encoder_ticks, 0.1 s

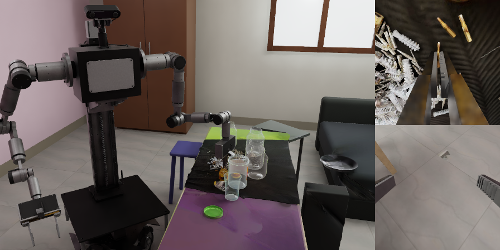R joints 72 -70 -96 -75 24 5 -3, 393 -394 -48, 77 2 -64, 1 -100 -1, 92. L joints -87 -91 68 -106 0 102 -6, 349 538 13, 1 1 -100, 46 -89 0, 3. Torso joints 511. Base. Camera 1653 -445 860, -82 47 -34, 50 87 0
2872,1248,951,1198,2318,2108,2017,92,1055,1011,2826,846,2050,3210,1980,3,511,0,0,2048

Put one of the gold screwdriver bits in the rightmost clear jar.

2872,1248,951,1198,2318,2108,2017,92,1055,1011,2826,833,2050,3226,1980,0,511,0,0,2048
